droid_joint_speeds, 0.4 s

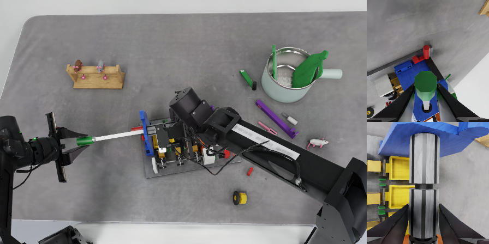R joints 48 103 82 -34 -1 -58, 317 50 139, 36 41 -84, 87 18 46, 30. L joints 27 73 48 -50 48 -70, 269 293 143, 47 -57 -68, 87 16 46, 20. Camera -1 2 866, 41 4 -91, 2 -100 -3

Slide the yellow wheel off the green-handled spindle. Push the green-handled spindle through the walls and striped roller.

[0.00, 0.00, -0.01, 0.01, 0.00, 0.00, 1.00, -0.02, -0.19, -0.22, 0.30, 0.07, -0.07, 1.00]
